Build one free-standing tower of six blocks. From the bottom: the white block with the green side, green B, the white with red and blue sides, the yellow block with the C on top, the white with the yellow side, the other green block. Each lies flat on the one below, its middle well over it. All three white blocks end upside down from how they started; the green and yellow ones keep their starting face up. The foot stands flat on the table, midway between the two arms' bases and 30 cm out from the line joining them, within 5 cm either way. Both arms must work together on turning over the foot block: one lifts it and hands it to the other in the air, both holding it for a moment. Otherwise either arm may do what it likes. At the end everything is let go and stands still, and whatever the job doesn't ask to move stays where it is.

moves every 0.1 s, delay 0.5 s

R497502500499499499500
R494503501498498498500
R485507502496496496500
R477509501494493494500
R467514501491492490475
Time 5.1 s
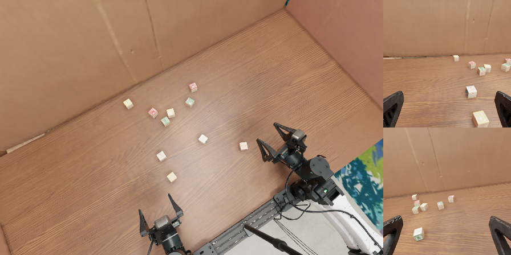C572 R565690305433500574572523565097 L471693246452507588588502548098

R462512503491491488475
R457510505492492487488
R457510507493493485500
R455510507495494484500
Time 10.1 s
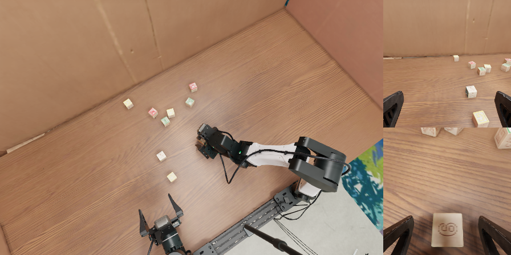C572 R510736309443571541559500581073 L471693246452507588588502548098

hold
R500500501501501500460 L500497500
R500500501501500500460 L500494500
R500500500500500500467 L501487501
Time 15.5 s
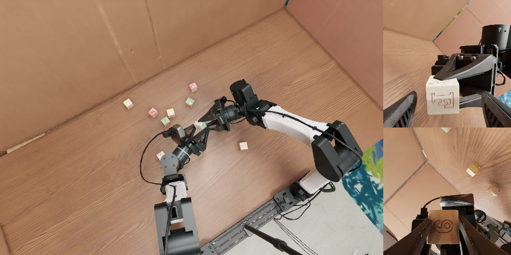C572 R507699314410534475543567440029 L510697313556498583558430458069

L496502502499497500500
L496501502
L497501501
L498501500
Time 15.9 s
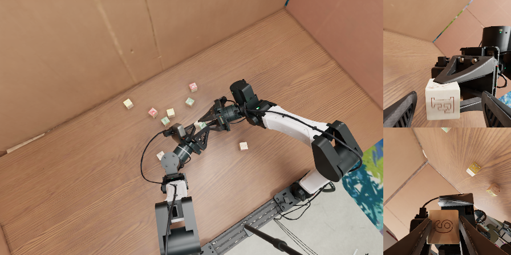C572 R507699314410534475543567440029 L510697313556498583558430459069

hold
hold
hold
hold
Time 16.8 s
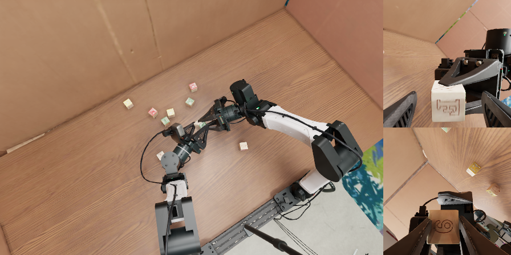C572 R507699314410534475543567440029 L509698314554498584559429461069

L500500499500500500490
L500500499500500500490
hold
hold
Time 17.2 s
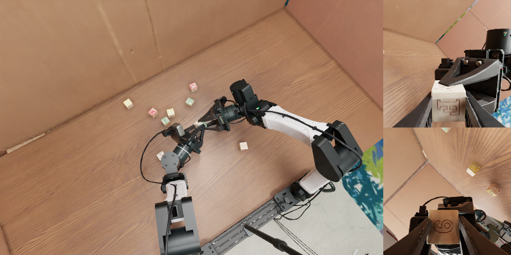C572 R507699314410534475543567440029 L509698314554499584559429461030

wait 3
R501500501501500500540
R501500501501500500540
R508499505501500500522
R516498510
R523493515501501500500 L497496498
R525486517503500501500 L495495495
R522483511509501499500 L494494490498499502490
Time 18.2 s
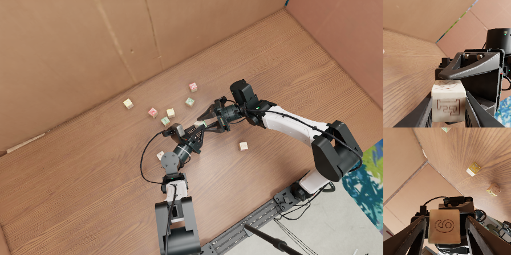C572 R507699314410534475543568440067 L509698314554499584559429462030

R520482505514502497500 L492492486496497503490
R522487498521505490500 L493492482494494508490
R526492496526508483500 L495496480491492511490
R532505493530509474505 L498504478487491518490
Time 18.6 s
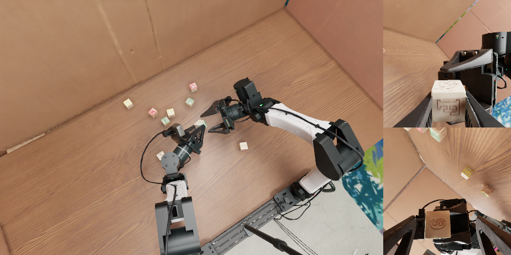C572 R514702317411539475545562436067 L509699313554499584559428462030

R535516491532508467505 L500508477484491523490
R538521491535505464500 L503510477483495529490
R541522495538503462500 L503510478483499533490
R544521497540499461500 L500509482482505536490
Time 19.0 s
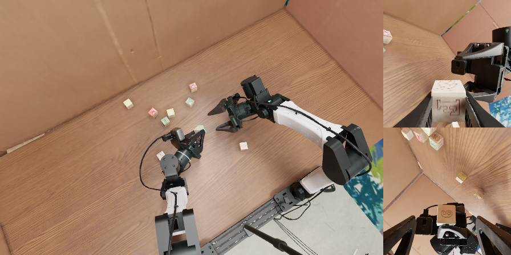C572 R521699317415550484549565442067 L509701307551514585562425476030

R546520498541497460500 L498502488484510538490
R548519500543494461500 L498501490484517539490
R550516501544492461500 L498504490482522539490
R549516502543491463500 L498512494483524536490
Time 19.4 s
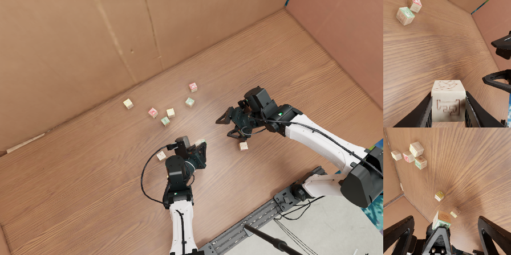C572 R530704310437577505570560460072 L511711294539553575577437504030

R547514503543490466500 L498522496483524532490
R540513506538492473500 L497523499487520525490
R533510508533493478500 L497520503491517519490
R524505509525497486500 L497511507496511512490
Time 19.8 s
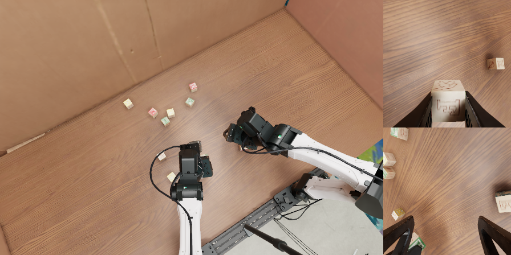C572 R541711304466589532592539489072 L513716284525584548595469504030

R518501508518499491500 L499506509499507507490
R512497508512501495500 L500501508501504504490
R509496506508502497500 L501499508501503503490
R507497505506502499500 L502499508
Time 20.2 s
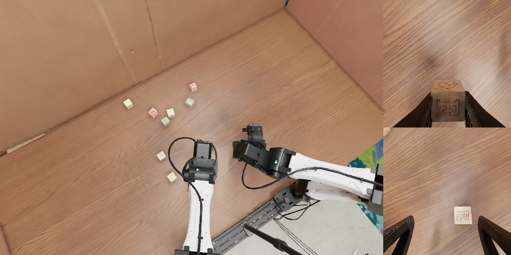C572 R551719302485580558599510513072 L514724280509596525599494486030

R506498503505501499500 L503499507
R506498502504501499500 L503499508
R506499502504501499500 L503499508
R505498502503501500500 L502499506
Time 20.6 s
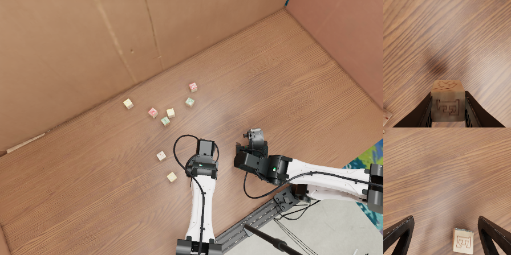C572 R554720303489574567599501515072 L513726280505597523598499482030

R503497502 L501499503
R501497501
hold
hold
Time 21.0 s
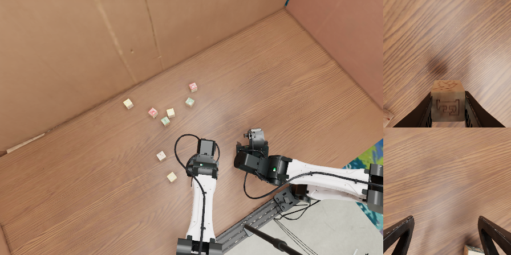C572 R555721304490572568599500515072 L514726282505597524598500480030

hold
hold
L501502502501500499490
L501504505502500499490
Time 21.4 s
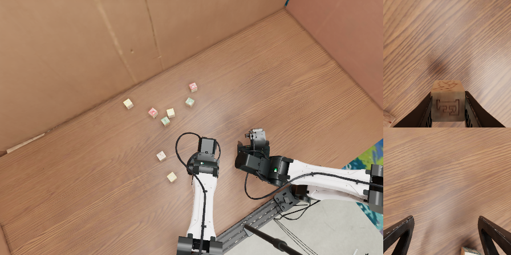C572 R556720304490571570599500514072 L514726282504597524598501480030

L502509511504500499490
L503513515505500499490
L502515510503500499490
L501516503
L500517497498500500490
L500519492496500500490
L499519490495500500490
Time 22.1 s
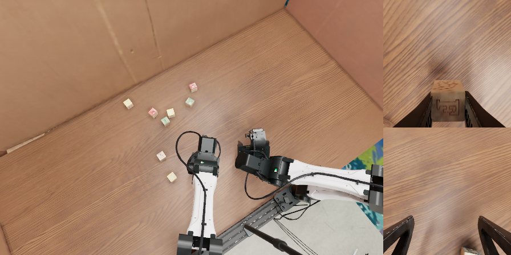C572 R556720304490571570599500514072 L514727287505595530598501480030

L499518489495500500490
L499515490496500500490
L500512491497500500490
L500510491
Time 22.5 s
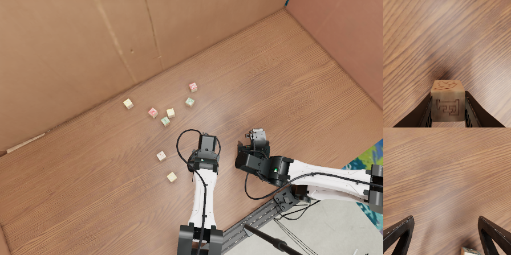C572 R556720304490571570599500514072 L515730289505595530598501480030

L499509491
L499509491
L499509491
L499509491
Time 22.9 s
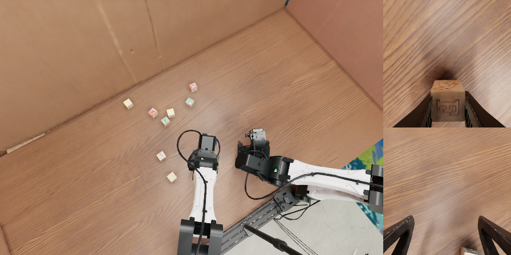C572 R556720304490571570599500514072 L515733289505596528598501480030

L499507493
L500503497
hold
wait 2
R505496494499503500500 L500501499499499499535
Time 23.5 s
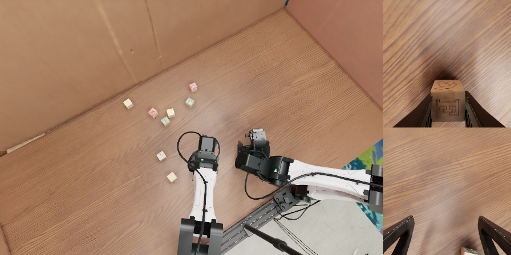C572 R556720304490571570599500514072 L515735287505596526598501480030

R511492489498507500500 L500501500500499499535
R520491479499513501500 L500496501501499499520
R524488473502518505500 L500491503502499500500
R518490478505518509500 L500479506506500499500
R509493486508516513500 L500468510510499499500
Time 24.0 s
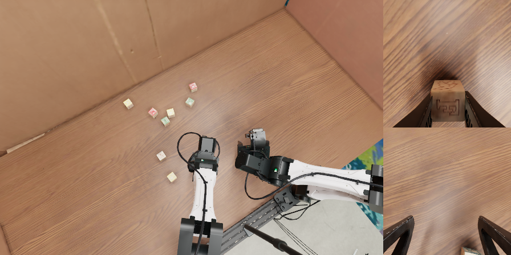C572 R557720303491571569599498514072 L515735287505596526598501480043

R502495496507512512500 L501461512511499498500
R502497501506509508500 L500459513512499498500
R503497504504506504500 L494467516510496499500
R503497504504503501500 L487473519508492499500
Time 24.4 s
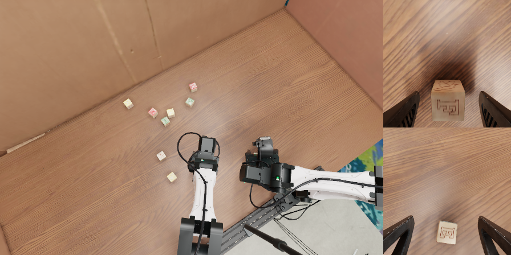C572 R567721293504575566599490506072 L515735287505596526598501480063

R503497504504502500500 L474475530508484499500
R503497504504501499500 L462474541508478499500
R502497503503501499500 L446478550507470500493
R501498502 L438485552506465501493
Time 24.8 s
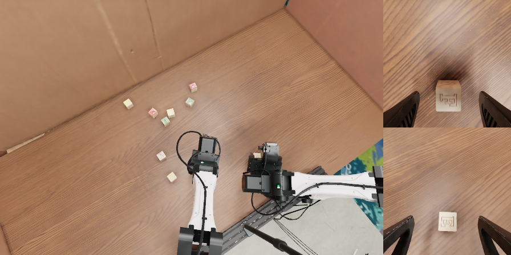C572 R567720291502573568600500497072 L515729289506594533598501480063

L433486554507463501500
L430484554508462502500
L434485550508465502500
L439488545508468503500
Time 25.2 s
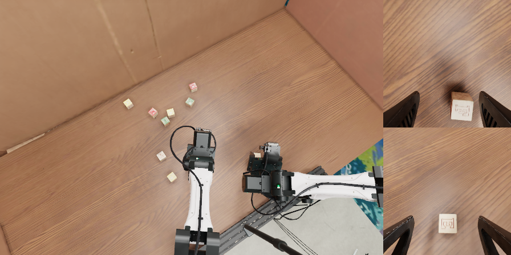C572 R568720292503571570600501495072 L507723299501592539600501496061

L451493535507474502500
L460496526506479502500
L472496515504485502500
L480494509503490502500
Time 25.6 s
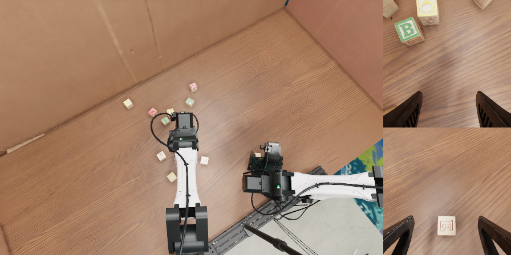C572 R568720292503570571600500495072 L487722316486590541595501531057

L485492505503493501500
L487491504503495501500
L487491504503495501500
L487491504502496501500
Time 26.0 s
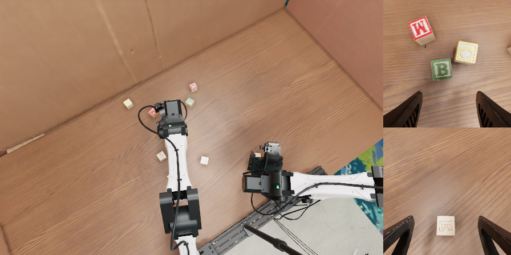C572 R568720292504571571600500495072 L476724325476588541587501549057

L487491504502496501500
L489493503502496501500
L494497501
hold
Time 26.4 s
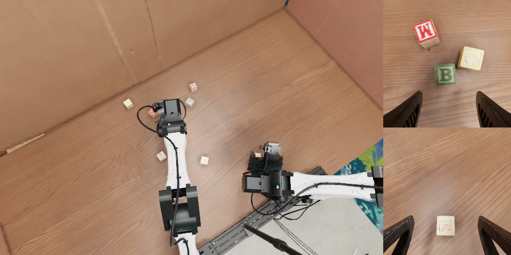C572 R568720292504571571600500495072 L476724326475588541586501551057

hold
hold
hold
hold
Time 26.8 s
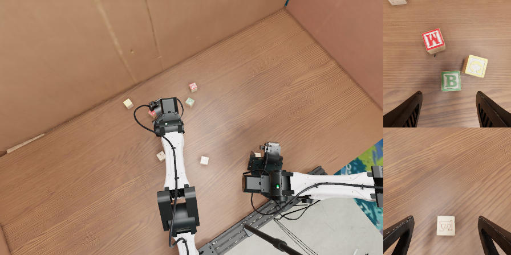C572 R568720292503570571600500495072 L472722327473587542584500554057

hold
L501504501
L502508501
L503518503500499501500
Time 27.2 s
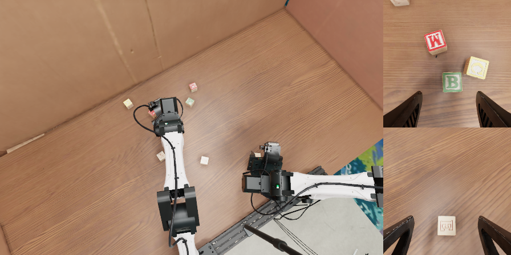C572 R568719292503570571600500495072 L472722327473587542584500555057

L505527504
L506534501498498500500
L507538496496499500500
L508534495497499500500
L509529494
L510521494
L510517494497502499500
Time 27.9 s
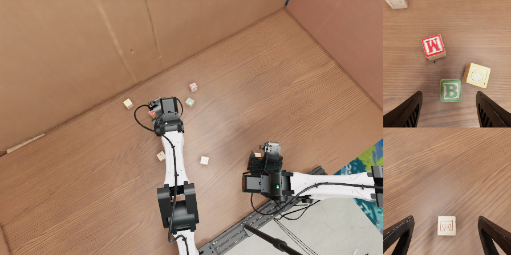C572 R568719292503570571600500495072 L471726330471585543583500556057

L510513495497502499500
L510512495
L509510495
L509509496
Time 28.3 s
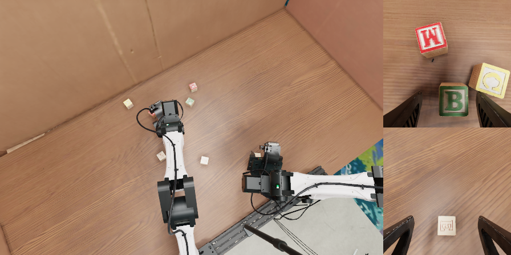C572 R568719292503570571600500495072 L471734329470585542581500558057

L509509496
L509509496
L509508496
L507506497
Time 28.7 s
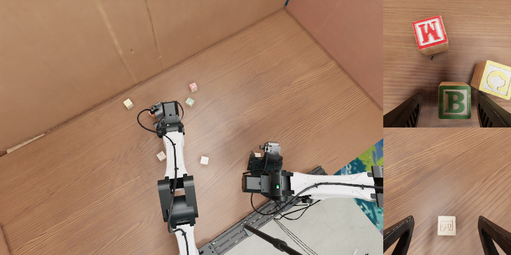C572 R568719292503571571600500495072 L471735329470586541581501558057

L504503499
hold
hold
hold
L500500500500500500461
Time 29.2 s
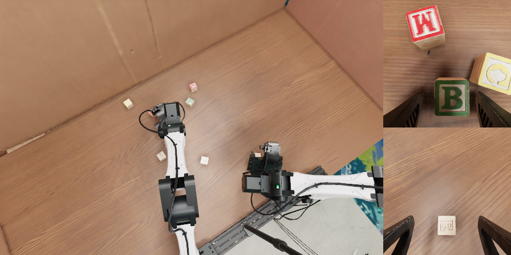C572 R568719292503571571600500495072 L473737328471587540582501557057

L500500500500500500461
L501500500500500500482
L500500500500500500490
L500499500501500500490
L500498501501500500490
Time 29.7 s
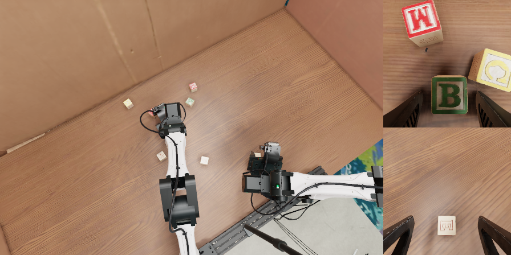C572 R568719292503571571600500495072 L473737328471587540582501557037

L500486501502500500490
L500473502503500500490
L505460498505503501490
L509446494506505501490
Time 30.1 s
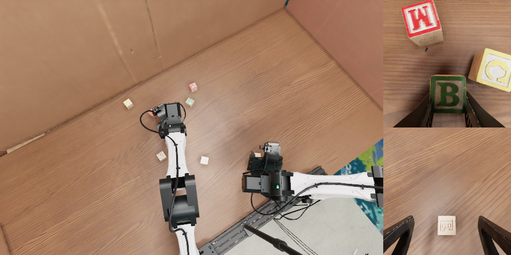C572 R568719292503571571600500495072 L473737328471586541582501557029

L518441482506511501490
L526439474506516501490
L535449460504522501490
L542460451502526501490
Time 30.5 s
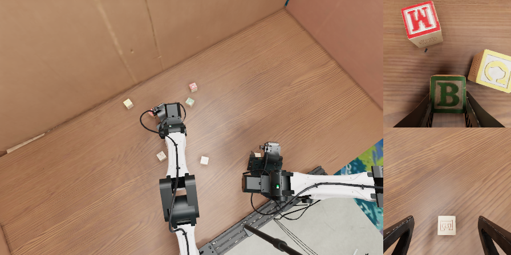C572 R568719292503571571600500495072 L473737327471587540582501557029

L546468444500529500490
L547470443500531500490
L547472444502532500490
L547474444502533500490
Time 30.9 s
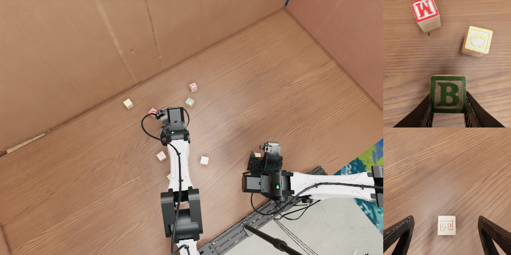C572 R568719292503571571600500495072 L480726317476587543588501547029

L543481451502531499490
L539487458502529499490
L530494471503523499490
L524499480503519499490
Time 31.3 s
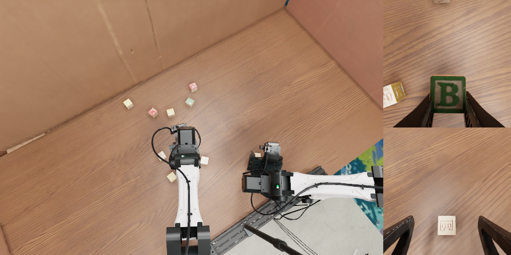C572 R568719292503571571600500495072 L495722295489589544598502520029

L515497492503512499490
L509494499504508499490
L505490503505505499490
L503490503504503499490
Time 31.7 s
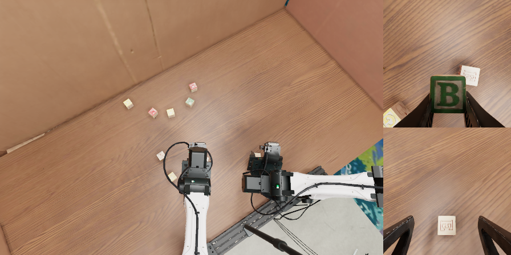C572 R568719292503571571600500495072 L508720280503590543600501491029

L503489502504502499490
L503489503504502499490
L502489503504502499490
L502489503504502499490
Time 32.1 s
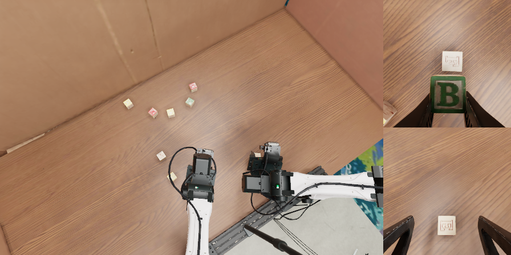C572 R568719292503571571600500495072 L511723277507590542598501482029

L502489502504502500490
L501492502503501500490
L501496501
hold
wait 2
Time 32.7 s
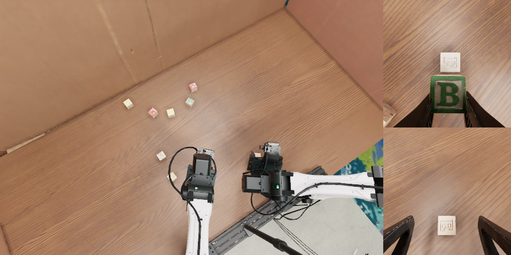C572 R568719292503571571600500495072 L512721277508589544598500481029

R500505500 L501501504501500500490
R500509500 L502503508503500499490
R502520499 L504508516505500499490
R505530499 L506515519506500499490
R509535499500501497500 L505521513
R510534499500501497500 L503525504
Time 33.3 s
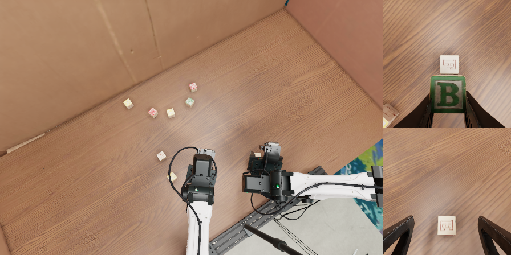C572 R568720292503571571600500495072 L512720278509588546598501480029

R510528499 L501524499495499500490
R511524499 L500523497494499500490
R510517500 L499523495493499500490
R509513500 L499521495493499500490
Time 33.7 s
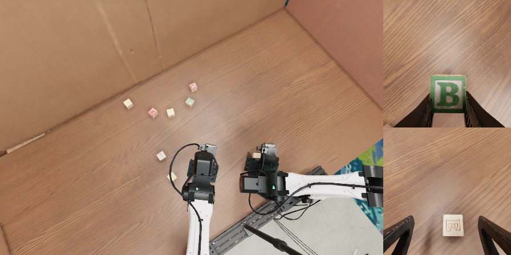C572 R566727292502571571600502496072 L514720286510582556598502479029

R509508500 L499518495494498500490
R509506500 L499515496495498500490
R509505500 L499513496496499500490
R508505500 L498512497496499500490
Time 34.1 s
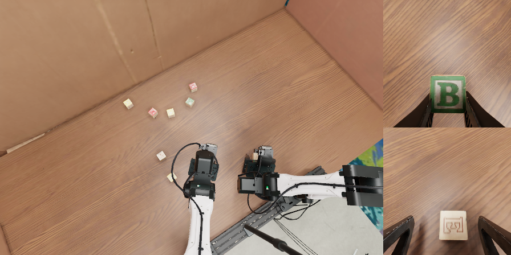C572 R566734292502571571600501496072 L515724286510584554598501479029

R508505500 L499512497496499500490
R508505500 L499511497496498500490
R507503500 L499511497497498500490
R503502500 L499508498
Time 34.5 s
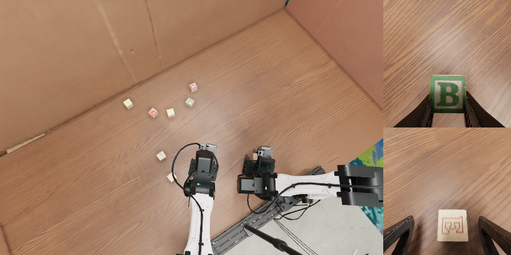C572 R566735292502571571600501496072 L515726285510585552598501479029

L499505498
L499503499
hold
hold
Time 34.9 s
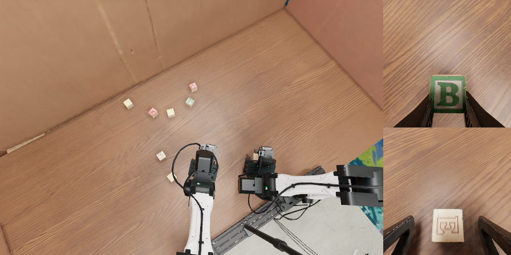C572 R568736292504571570600500495072 L515728285510586550598501479029

hold
hold
R500499501500500500460 L499500500500500500536
R500500501500500500460 L500500500500500500536
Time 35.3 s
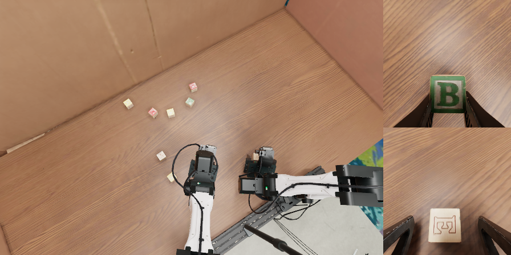C572 R568736292504571570600500495072 L515729285510586550598500480029

R500500500500500500468 L500495501501500500521
R501499500500500499485 L500491503503500500500
R501499501500500499490 L500478506506500499500
R500499501500500500490 L500466508510500499500
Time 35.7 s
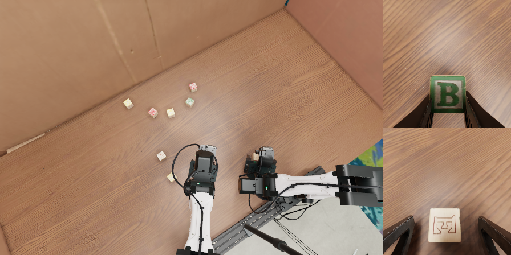C572 R568736292504571570600500495051 L515729284510586550598500480043

R497496501500500503490 L499456509514497493500
R495492500500500505490 L497452509516494488500
R486483501499501513490 L493457504516489478500
R477475502497502519490 L488463499515485469500
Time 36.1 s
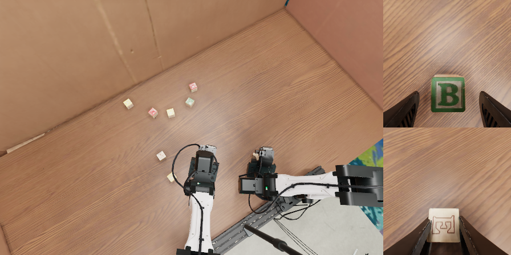C572 R568736292503571570600500495029 L515729284510586550598500480064

R470470502490506522490 L485465494516483459500
R464469502482509523490 L487463491517484453500
R456468502472511524490 L488463488516489450500
R453470500464511524490 L490463487514494450500
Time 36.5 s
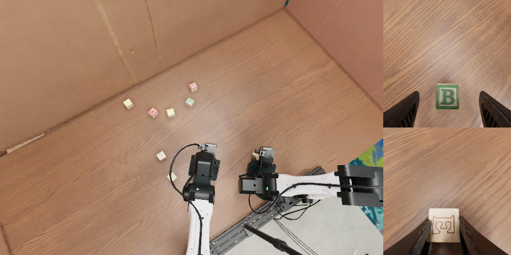C572 R567735292500571571600505495029 L514717288514576564599495484064

R449470498458509526490 L492465487512500453500
R446472494456507529490 L495466488511505457500
R444473491457504531490 L499472493508508464500
R443470490458502533490 L503484496502511470500
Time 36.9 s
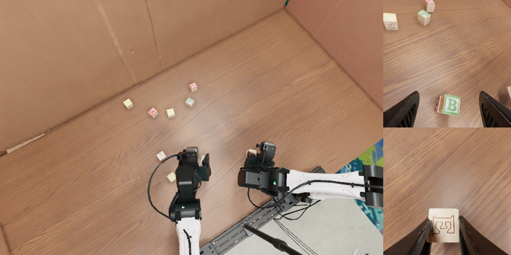C572 R558725294492578562595526481029 L506706287525549584590457498064

R443466490460499535490 L506494499498510478500
R442463491462498536490 L505495502498508485500
R441459491465494538490 L503495503499505491500
R441456492467491539490 L501494503500503496500
